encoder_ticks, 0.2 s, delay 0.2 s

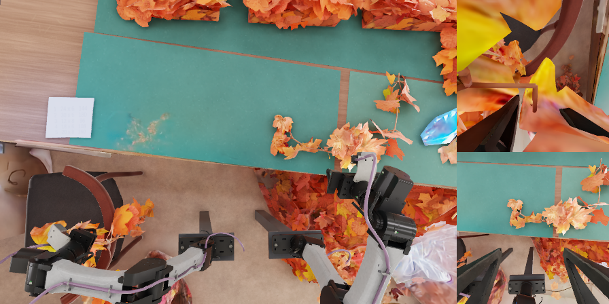R joints -14 75 90 -78 -6 -10, 275 -222 304, 46 -1 -89, -3 -100 -1, 90. L joints 83 118 106 -82 9 19, 69 547 143, 14 -8 -99, 89 -42 16, 43. Camera 295 197 1098, 5 -10 -99, 0 -100 10
1888,2897,3070,1155,1978,1929,90,2998,3390,3251,1119,2146,2265,43

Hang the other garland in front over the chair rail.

1888,2897,3070,1155,1978,1929,90,2990,3402,3145,1242,2147,2255,38
